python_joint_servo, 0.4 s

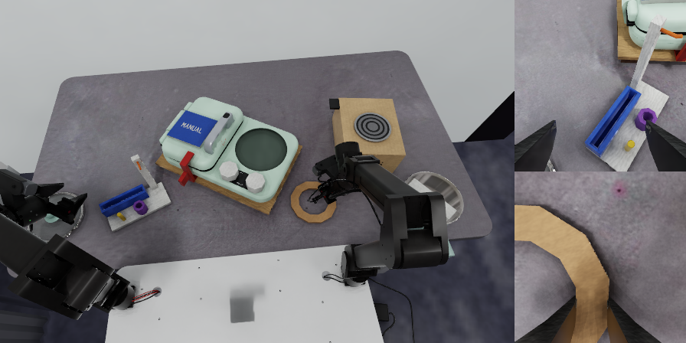R joints -1 78 37 -36 -6 -24, 241 -292 13, 21 10 -97, 40 -92 -1, 24. L joints 59 67 58 -75 54 83, 222 387 199, 69 -38 -61, -48 -88 0, 71. Camera -146 -44 865, 50 -3 -87, -9 -100 -1
right.servo_j([-0.021, 1.354, 0.641, -0.621, -0.109, -0.426])
right.gripper.move(0.024)
left.servo_j([1.021, 1.161, 1.009, -1.302, 0.940, 1.455])
left.gripper.move(0.071)

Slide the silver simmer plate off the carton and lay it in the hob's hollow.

right.servo_j([-0.014, 1.349, 0.647, -0.629, -0.101, -0.432])
right.gripper.move(0.038)
left.gripper.move(0.072)
